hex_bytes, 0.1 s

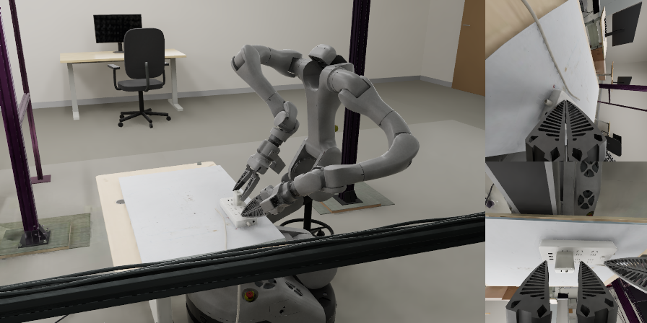R -11 758 1708, -56 81 -20, 34 0 -94, 77. L 8 780 1572, -70 58 41, -50 -81 30, 0. Camera 830, 0 34 94, 100 0 0

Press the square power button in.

7FB8067C58008008005A37CB7F8801800800800FFF
